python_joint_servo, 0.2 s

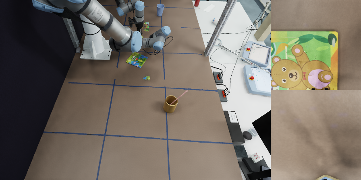R joints 34 -22 27 -38 150 114, 432 93 19, -53 40 -75, -60 -80 0, 0. L joints -27 -115 -98 -100 -108 93, 369 189 23, 0 0 -100, -27 96 0, 19. Camera 408 -1134 1004, -3 57 -82, 100 5 0
right.servo_j([0.588, -0.377, 0.472, -0.663, 2.626, 1.995])
right.gripper.move(0.000)
left.servo_j([-0.470, -2.012, -1.717, -1.739, -1.882, 1.616])
left.gripper.move(0.019)

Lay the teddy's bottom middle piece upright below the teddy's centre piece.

right.servo_j([0.588, -0.382, 0.472, -0.668, 2.624, 1.994])
left.servo_j([-0.468, -2.016, -1.716, -1.737, -1.880, 1.613])
